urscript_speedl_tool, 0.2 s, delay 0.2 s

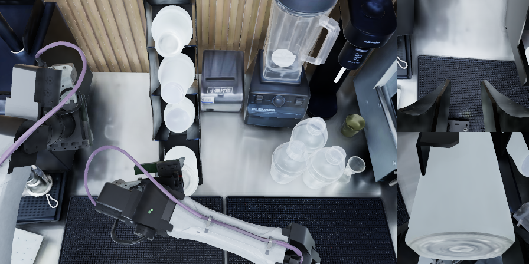R -52 738 255, 6 73 68, -12 -67 73, 75. L -256 621 305, 1 82 57, 100 -5 6, 32. Camera 948, -1 89 45, 100 2 0

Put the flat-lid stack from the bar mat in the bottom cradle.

speedl(in_tool([0.001, 0.002, -0.004, 0.02, 0.03, -0.07]), a=5) # right
rq_move(151) # right
speedl(in_tool([0.000, 0.000, 0.000, 0.00, 0.00, 0.00]), a=5) # left
rq_move(161) # left
